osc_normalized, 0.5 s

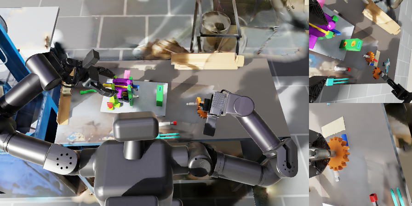R 330 -332 145, 46 -3 -89, 24 97 9, 16. L 380 92 285, 13 -73 -67, -98 -21 3, 93. Camera -323 -65 1276, 52 -1 -85, -2 -100 0

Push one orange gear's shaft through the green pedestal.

[0.023, 0.278, 0.135, 0.049, 0.014, 0.084, 0.98, -0.152, -0.213, 0.028, -0.147, 0.005, 0.155, -0.83]
